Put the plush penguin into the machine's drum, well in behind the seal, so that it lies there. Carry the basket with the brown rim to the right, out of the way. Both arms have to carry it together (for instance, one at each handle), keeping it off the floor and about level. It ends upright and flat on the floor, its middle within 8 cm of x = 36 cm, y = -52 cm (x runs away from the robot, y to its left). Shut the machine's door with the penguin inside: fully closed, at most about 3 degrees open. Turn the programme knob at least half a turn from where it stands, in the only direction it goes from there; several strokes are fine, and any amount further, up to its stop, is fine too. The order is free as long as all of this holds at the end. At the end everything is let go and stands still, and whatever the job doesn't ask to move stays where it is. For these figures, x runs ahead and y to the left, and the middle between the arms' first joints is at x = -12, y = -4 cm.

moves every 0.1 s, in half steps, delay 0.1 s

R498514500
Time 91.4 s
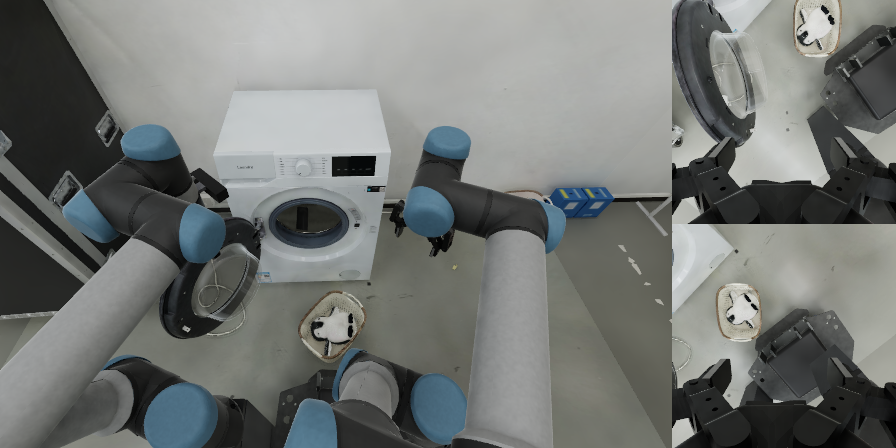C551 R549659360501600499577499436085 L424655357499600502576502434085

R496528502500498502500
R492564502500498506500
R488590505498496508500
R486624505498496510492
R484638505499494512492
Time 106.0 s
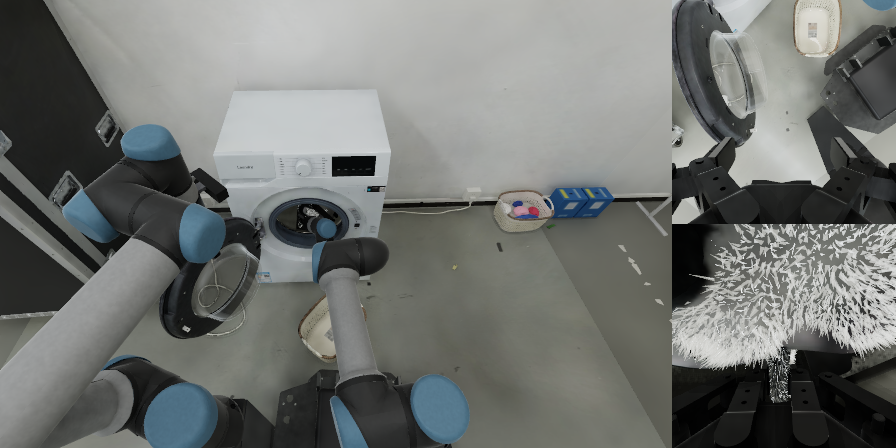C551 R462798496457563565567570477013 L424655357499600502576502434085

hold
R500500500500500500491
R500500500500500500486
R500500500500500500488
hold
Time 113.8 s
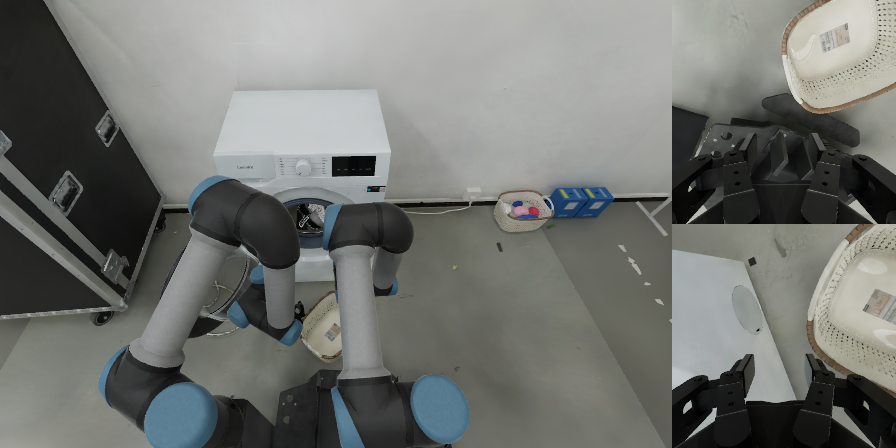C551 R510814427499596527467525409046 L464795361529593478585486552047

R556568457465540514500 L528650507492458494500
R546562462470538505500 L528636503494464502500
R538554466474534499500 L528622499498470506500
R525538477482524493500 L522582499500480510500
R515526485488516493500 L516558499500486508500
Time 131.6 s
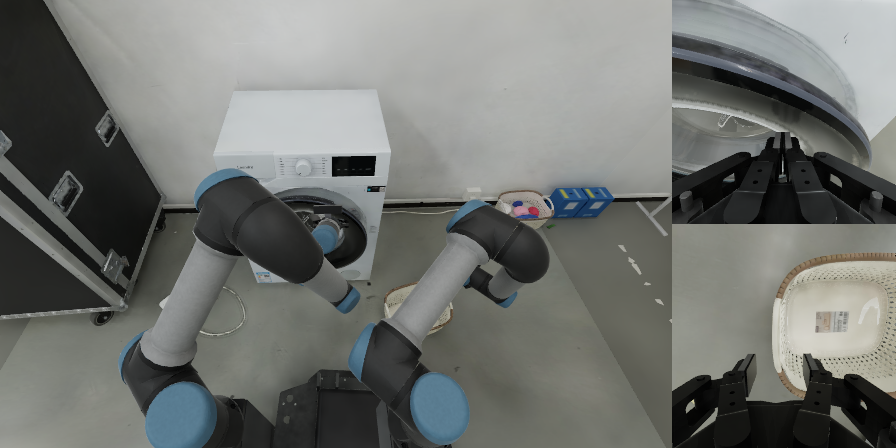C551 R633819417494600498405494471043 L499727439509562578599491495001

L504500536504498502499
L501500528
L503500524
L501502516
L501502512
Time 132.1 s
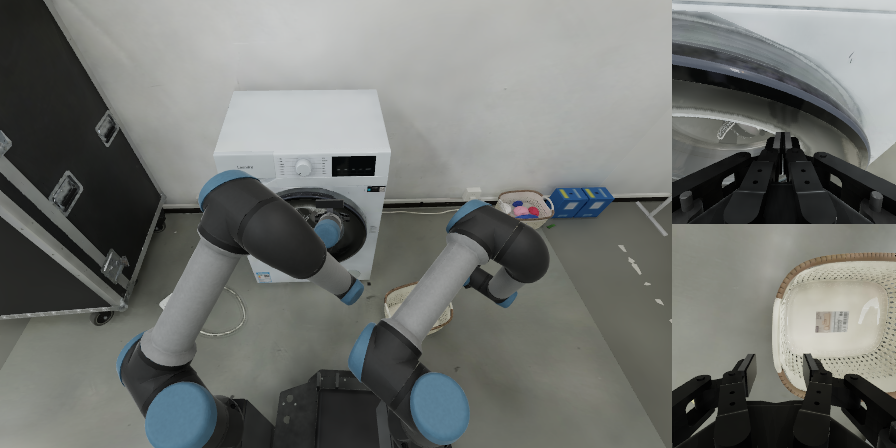C551 R633819417494600498405494471043 L500727446508560579600492496001

L500502506
hold
hold
hold
L502496492502500500514
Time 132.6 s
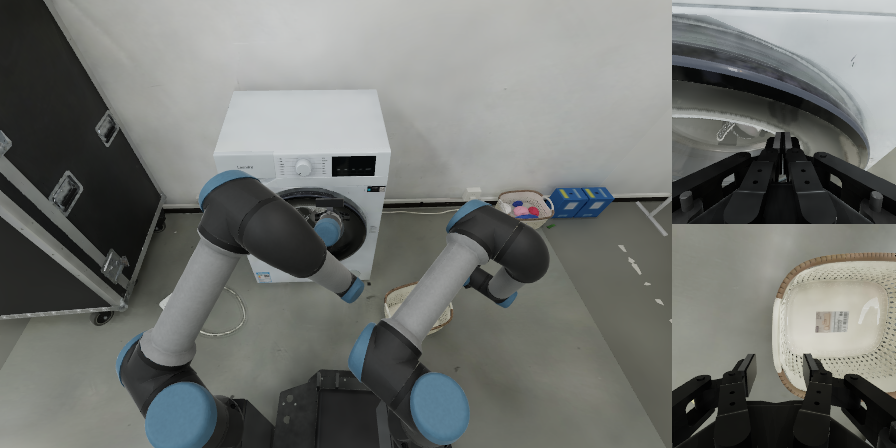C551 R633819417494600498405494471043 L500727447508560579600493496001

L501490484
L495470472504498502512
L488450467506498502500
L473420471516496501516
L459402480522496501517
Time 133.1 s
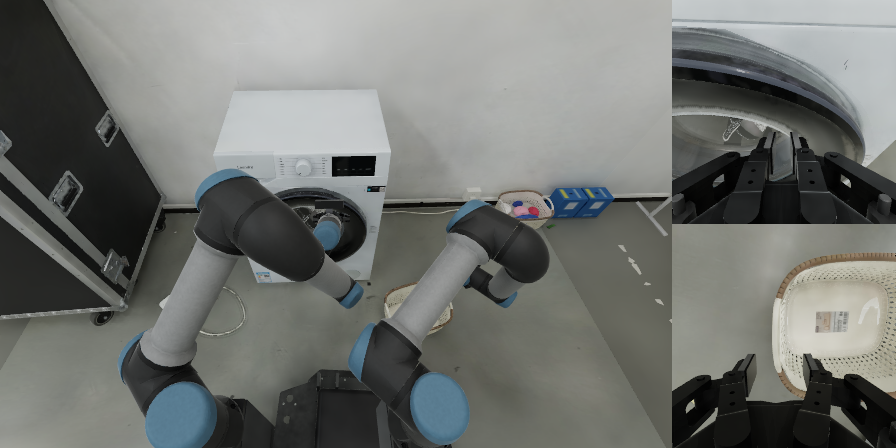C551 R633819417494600498405494471043 L498721442506558581600494497015

L444384495530494503533
L436378503532494504520
L430374509536494506535
L428374508534494506522
L434386507532494504532
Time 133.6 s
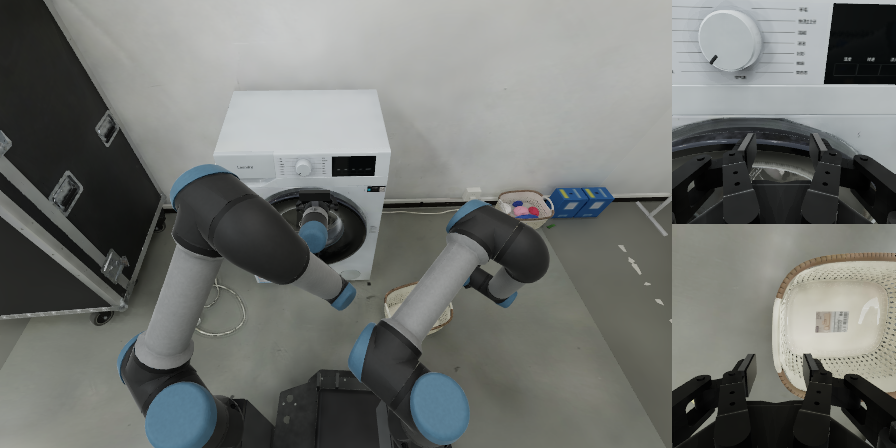C551 R633819417494600498405494471043 L485696442501537593600498500055

L440398507528494503520
L458428504520496501518
L470446501514498501507
L488472501506498500500
L494484500
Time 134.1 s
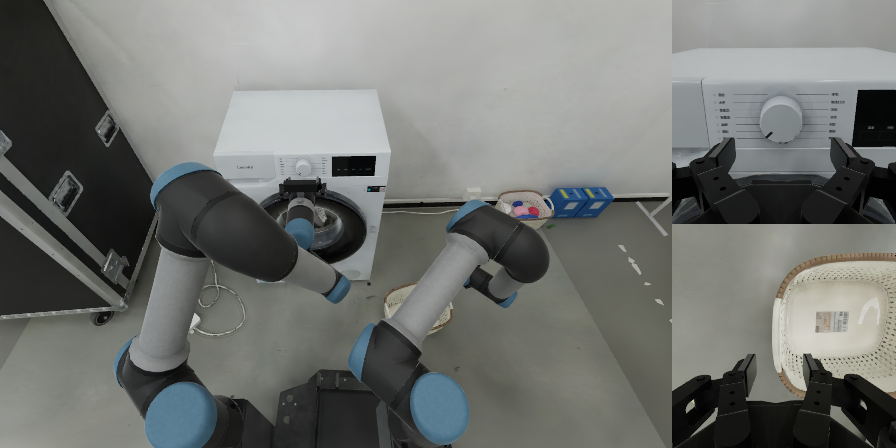C551 R633819417494600498405494471043 L475679443497521598600500503084

L498494500
L498492498
L500492498
L500496498
hold
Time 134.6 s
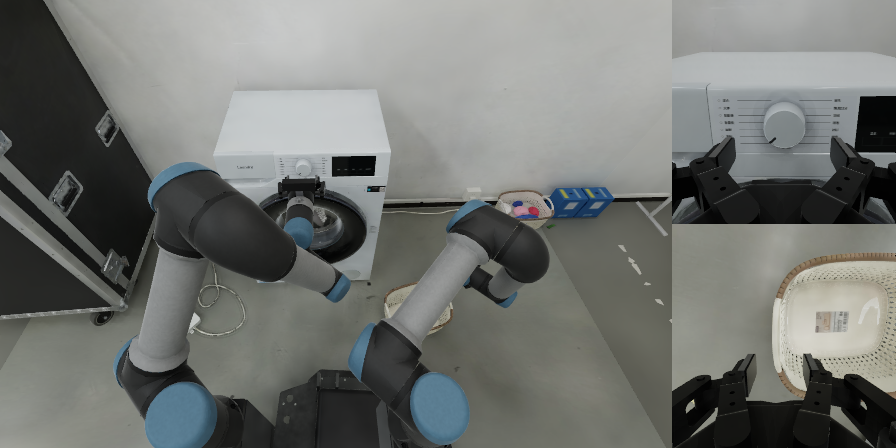C551 R633819417494600498405494471043 L474678443497520598600500503084

hold
L500502510
L499504520
L498508540
L497514552
L497516556
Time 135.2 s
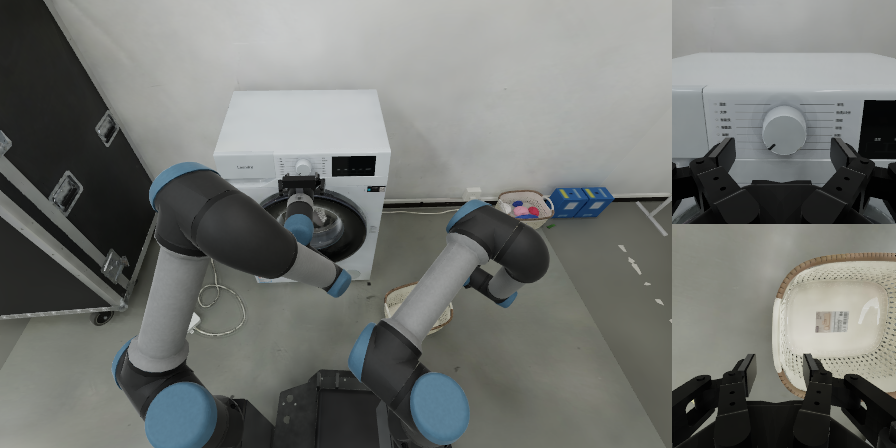C551 R633819417494600498405494471043 L474678448497520598600499503084

L499516552
L500512538500500502470
L499512526500500502470
L501510512500500502472
L502508506500500500488
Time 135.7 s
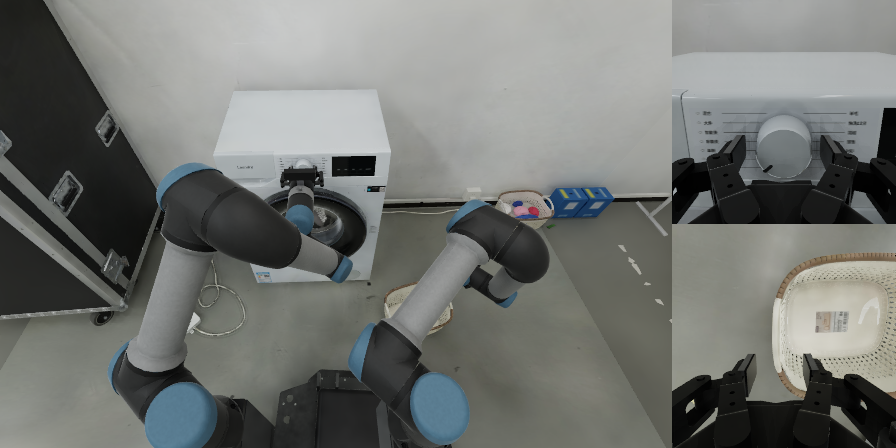C551 R633819417494600498405494471043 L474680457497519598600500503060

L506506502
L508504502
L508504502499498486500
L504504502501494470500
L502502500501488440500
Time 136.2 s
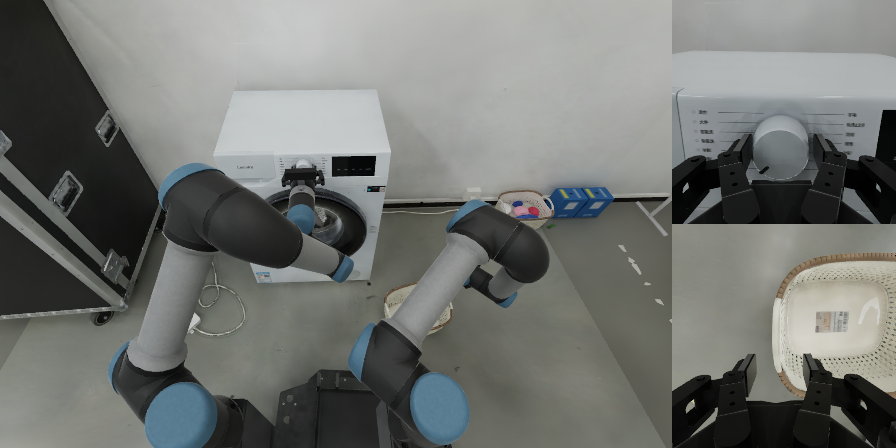C551 R633819417494600498405494471043 L475680457497519598600495505054

L502500500502486422500
L502500502503480398500
L502498502504478388500
L500498500504476378500
L500496500504478378500
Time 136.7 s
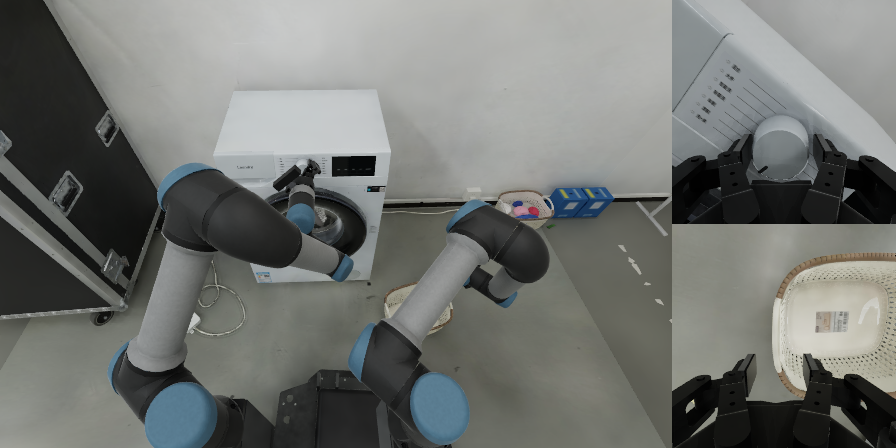C551 R633819417494600498405494471043 L474680457496519598570430517054

L498496500506478378500
L498496500506476380500
L498496500506476380500
L496496500504476380500
L496496500506476378500
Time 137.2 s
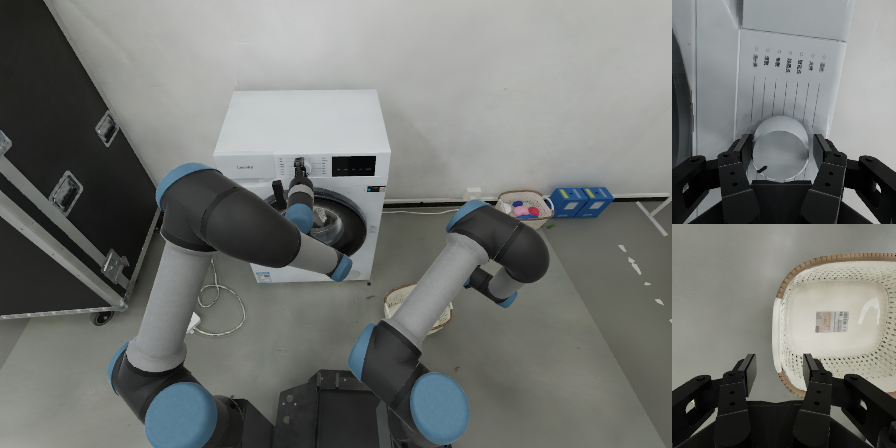C551 R633819417494600498405494471043 L474680457496520598478404518054

L494496500506476378500
L494496500506476378500
L494498500506476380500
L492500498506474380500
L492500498506474380500
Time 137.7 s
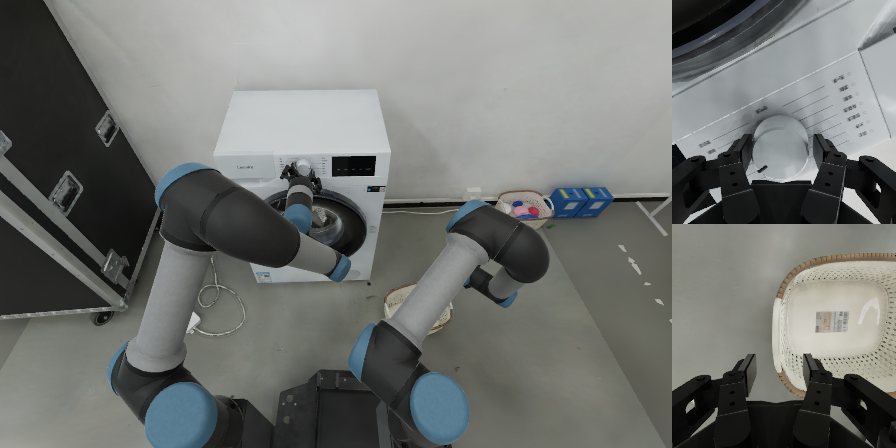C551 R633819417494600498405494471043 L474681457497520598406466504054

L492500500505476390500
L492502500503478402500
L492504500502482428500
L492504500501486446500
L496502502501492474518
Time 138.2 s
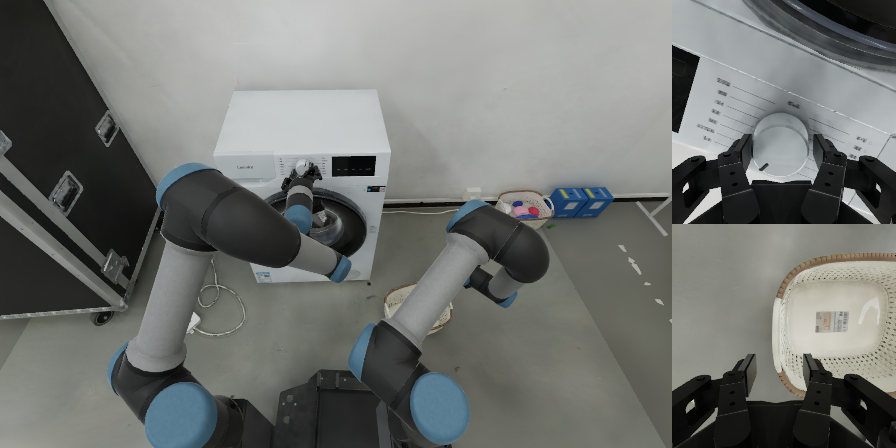C551 R633819417494600498405494471043 L474680457497520598410542489054

L502500502499496488518
L502500502500498500516
hold
hold
hold
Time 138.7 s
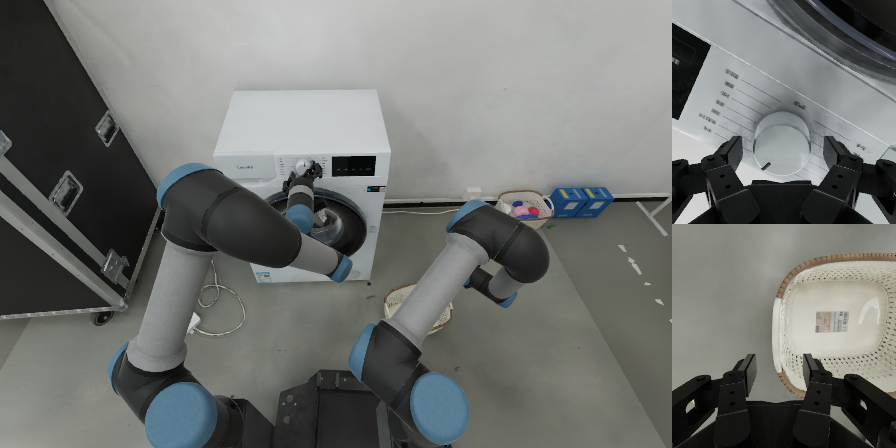C551 R633819417494600498405494471043 L474680457496520598414549486072

hold
L500500492
L499498482
L502492458
L503488442
L505484432
L503484432
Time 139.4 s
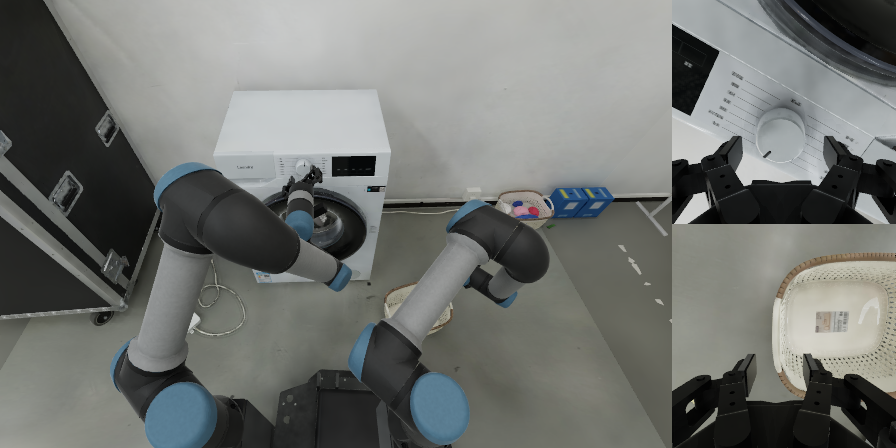C551 R633819417494600498405494471043 L474679449496520598414549486072

L501486446
L500488462
L501492484
L502494492
hold
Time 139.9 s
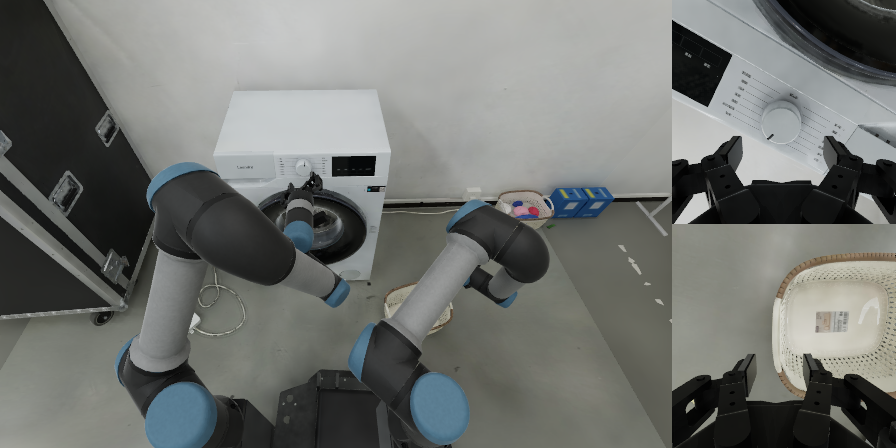C551 R633819417494600498405494471043 L474677440496520598414549486072

hold
hold
hold
hold
hold
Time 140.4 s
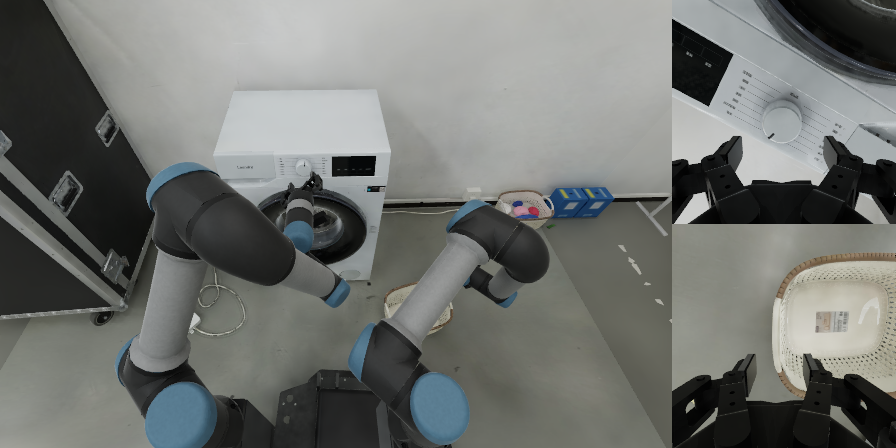C551 R633819417494600498405494471043 L475677440496520598414549486072

hold
hold
hold
hold
hold
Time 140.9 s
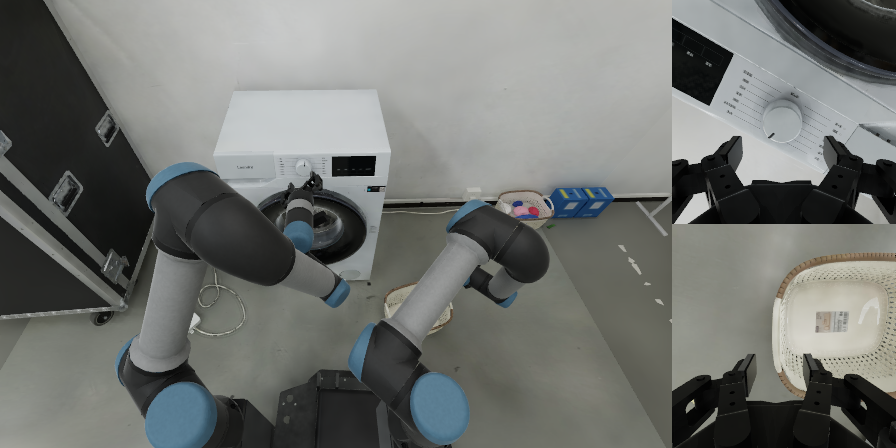C551 R633819417494600498405494471043 L475677440496520598414549486072

hold
hold
hold
hold
hold
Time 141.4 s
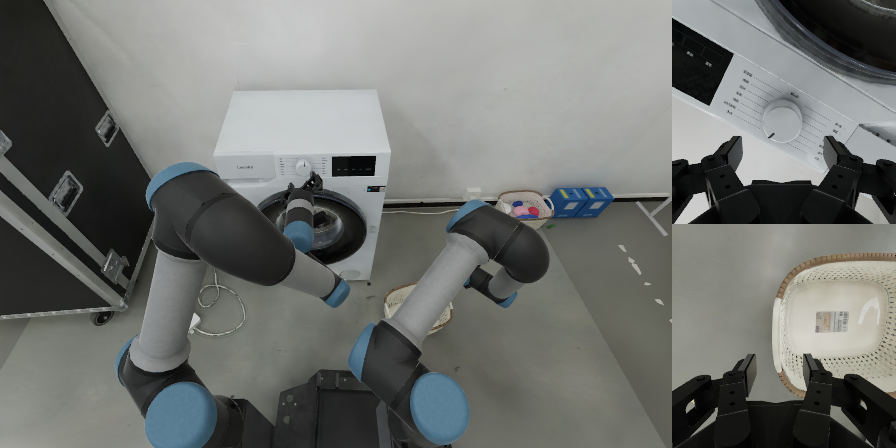C551 R633819417494600498405494471043 L475677440496520598414549486072

done
